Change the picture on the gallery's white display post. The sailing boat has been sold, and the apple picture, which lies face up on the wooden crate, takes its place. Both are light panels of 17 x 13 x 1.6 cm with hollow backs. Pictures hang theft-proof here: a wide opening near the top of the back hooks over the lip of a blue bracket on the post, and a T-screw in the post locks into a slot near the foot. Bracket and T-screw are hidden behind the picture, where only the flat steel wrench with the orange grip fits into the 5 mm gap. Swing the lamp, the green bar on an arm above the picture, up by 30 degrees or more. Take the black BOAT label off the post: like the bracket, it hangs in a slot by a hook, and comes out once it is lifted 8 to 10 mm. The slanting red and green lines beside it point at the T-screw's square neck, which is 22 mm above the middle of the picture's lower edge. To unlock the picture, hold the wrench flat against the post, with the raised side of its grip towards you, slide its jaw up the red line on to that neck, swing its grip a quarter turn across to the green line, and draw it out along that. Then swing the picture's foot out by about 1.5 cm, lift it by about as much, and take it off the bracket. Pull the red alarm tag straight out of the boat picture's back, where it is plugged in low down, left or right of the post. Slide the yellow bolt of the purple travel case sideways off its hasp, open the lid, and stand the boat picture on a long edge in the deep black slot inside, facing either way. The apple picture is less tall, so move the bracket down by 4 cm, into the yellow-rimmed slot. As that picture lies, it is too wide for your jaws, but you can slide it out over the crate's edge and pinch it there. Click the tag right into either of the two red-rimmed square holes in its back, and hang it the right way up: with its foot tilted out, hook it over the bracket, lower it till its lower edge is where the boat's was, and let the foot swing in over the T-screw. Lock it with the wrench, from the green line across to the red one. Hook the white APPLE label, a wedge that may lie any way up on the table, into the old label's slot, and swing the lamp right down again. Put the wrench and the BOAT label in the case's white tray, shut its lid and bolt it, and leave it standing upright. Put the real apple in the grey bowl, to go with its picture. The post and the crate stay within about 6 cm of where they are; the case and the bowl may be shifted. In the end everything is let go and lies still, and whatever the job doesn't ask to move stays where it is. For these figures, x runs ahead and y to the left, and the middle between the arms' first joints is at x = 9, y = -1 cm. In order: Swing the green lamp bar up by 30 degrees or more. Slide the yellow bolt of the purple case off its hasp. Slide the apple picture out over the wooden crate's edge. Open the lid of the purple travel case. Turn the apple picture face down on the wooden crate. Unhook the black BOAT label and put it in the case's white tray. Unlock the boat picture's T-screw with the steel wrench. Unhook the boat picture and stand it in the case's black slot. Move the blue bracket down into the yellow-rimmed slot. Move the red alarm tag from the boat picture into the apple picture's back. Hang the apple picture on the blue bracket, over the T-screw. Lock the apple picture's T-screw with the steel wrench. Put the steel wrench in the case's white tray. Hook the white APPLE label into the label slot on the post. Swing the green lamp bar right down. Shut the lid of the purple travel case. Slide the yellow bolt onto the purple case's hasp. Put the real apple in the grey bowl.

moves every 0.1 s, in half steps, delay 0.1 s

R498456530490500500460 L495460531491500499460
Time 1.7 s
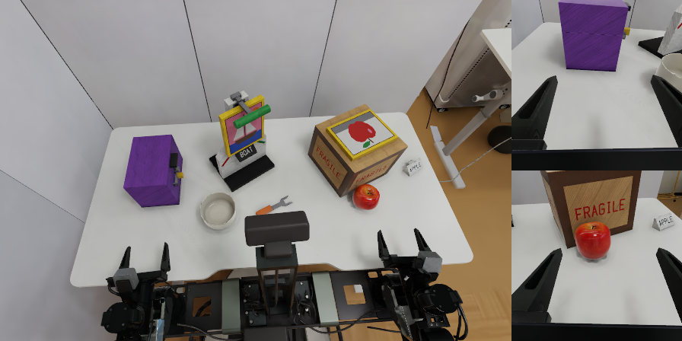C559 R592679310497503600600504503097 L423681300490504599599494510097

R494412560481500499460 L491420565480500498460
R491410599474500499460 L486418598474500499460
R489426625468500497460 L485438614474500499468
R462444640471494499471 L499464622473504517480
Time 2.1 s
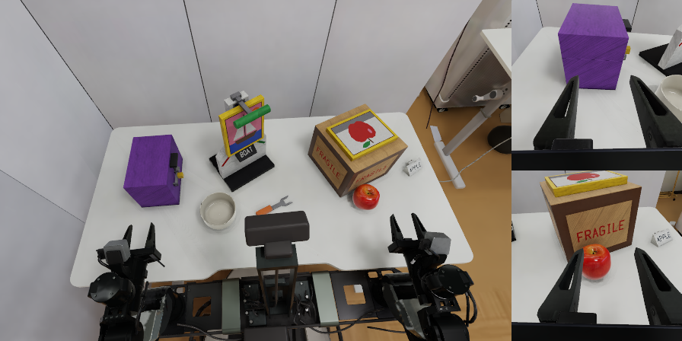C559 R592664320497509600600504502037 L421667316490518598599495511041

R436452648478490499487 L514472625473508535492
R383464623488476499500 L535482606474514550500
R345472593497468500500 L540486585477514560500
R319478565504462498500 L546486570480518562500
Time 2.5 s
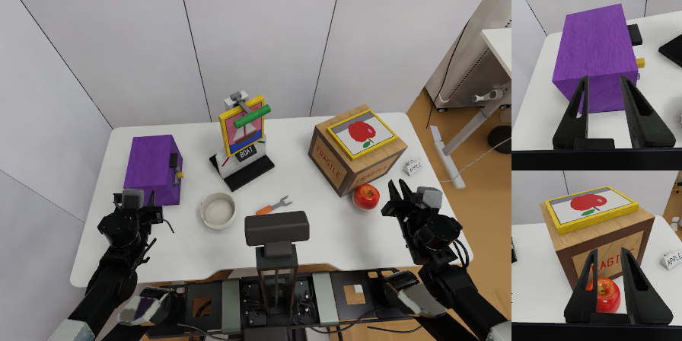C559 R582654339494512599600506505024 L424662336486530594595531505033

R313474548510462500500 L546484567480516562500
R317478539511462498500 L542490565480514562500
R334484536510466497500 L542494562480516562500
R347484536510472497500 L540508551482514563500
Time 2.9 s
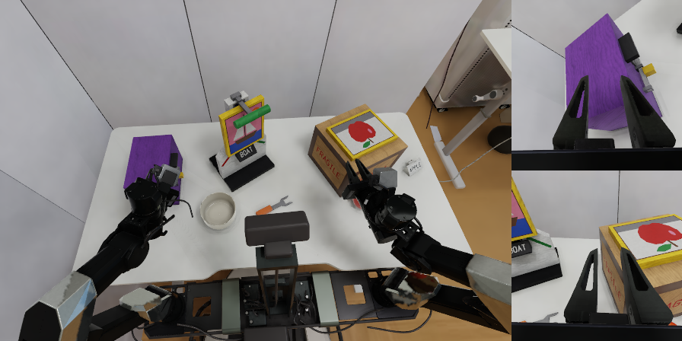C559 R552646347474501596596507526024 L431660348480535591571570489033

R350482535511474498500 L540518543483512562500
R351482533511474498500 L538554520483514559500
R352484535512474497500 L533584502483514559500
R354482536514474498500 L523616475480512555500
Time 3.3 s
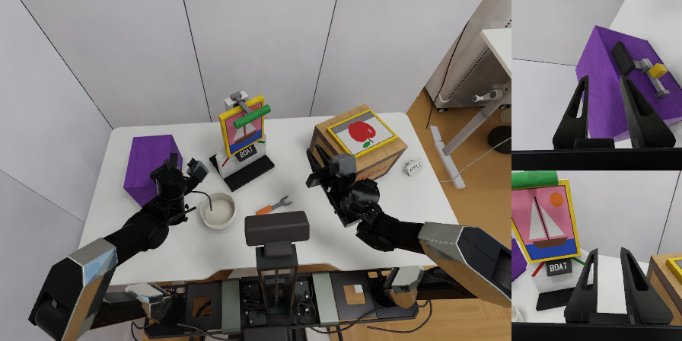C559 R526638353458491590591505542024 L437667353471534590533591476033

R357482535513476499500 L520630462482510549500
R367486542510480500500 L507594480489506529500
R377488548508484499500 L498556506492504511500
R408494557503492495500 L492518514
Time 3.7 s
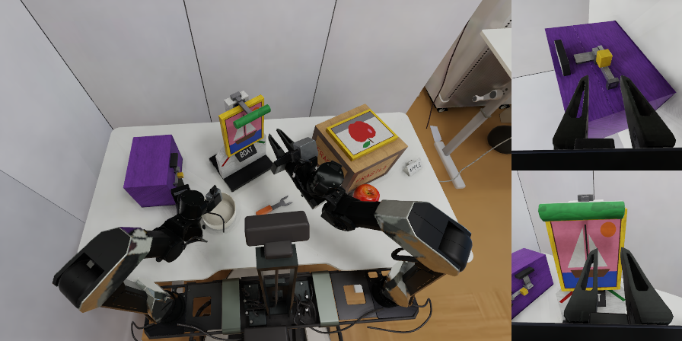C559 R503631360447481582584502555024 L439684350468534588510594467033

R431500562 L493506507
R463476545500500497500 L496504499
R485452524 L498504499
R492436514 L498504499
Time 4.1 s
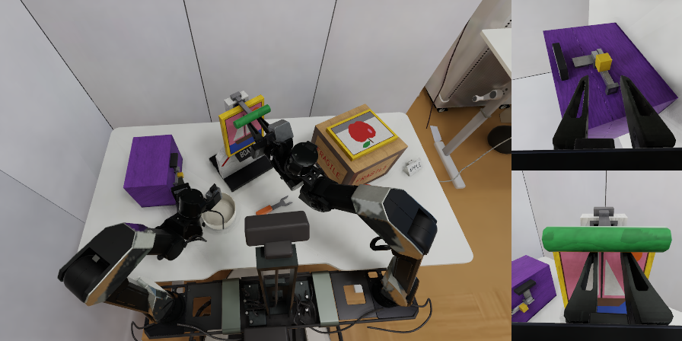C559 R494628368445485582583500556024 L439684351468534588510594467033

R491428513 L497504500
R488428521
R484438526
R488468521
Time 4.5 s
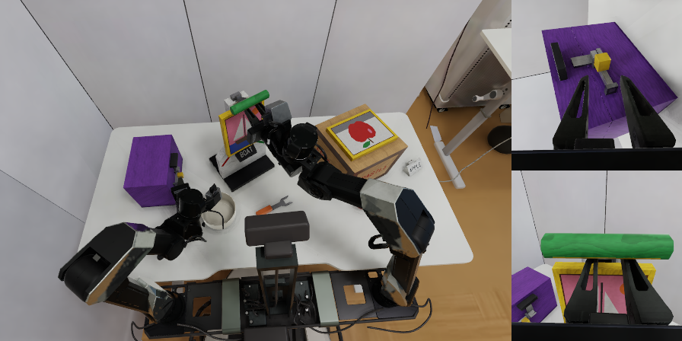C559 R492616371445483582583500556024 L438685351468534588510594467033

R493488510
R498498503
hold
hold
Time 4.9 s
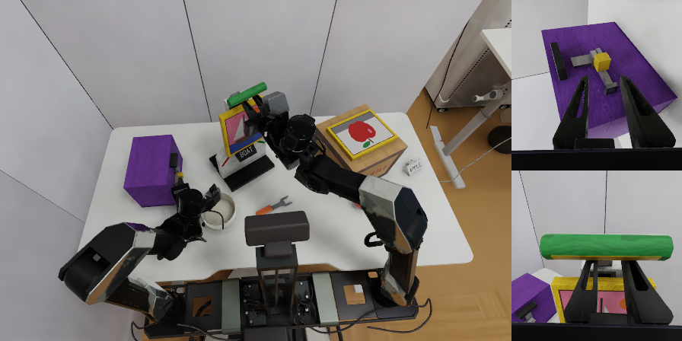C559 R491615372445483582583500556024 L438685351468534588510594467033

R516512474 L494504518
R534526448 L489508536501500498500
R570542461490500493526 L486514544
R595540487481500489526 L486512544
R623536521473506486515 L488510533
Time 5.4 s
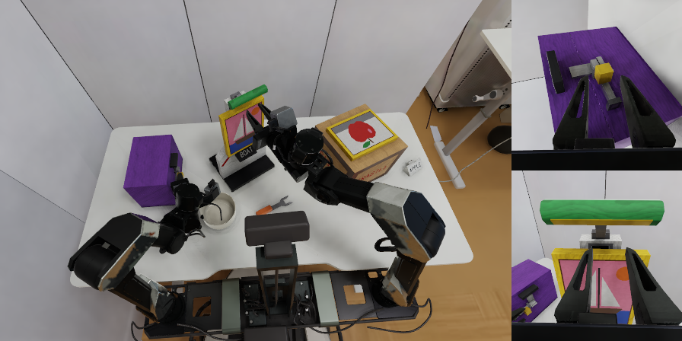C559 R500624368443491582582500557048 L436687358469535588511594467033

R633536541470510483500 L491506523
R636534548468510482500 L495500511
R635536552470510481500 L499498504
R634536554471512482500 L500496503
